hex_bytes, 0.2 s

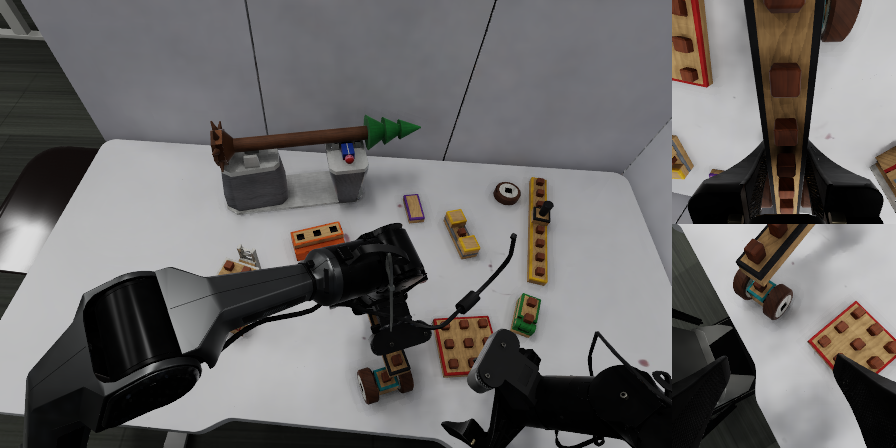R 183 608 138, -47 85 25, 59 9 80, 99. L 57 610 284, -2 97 24, -96 5 -27, 31. Camera 697, 0 82 57, 100 0 0

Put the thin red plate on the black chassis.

80080080080080080000781781A8247E68127F9FFF
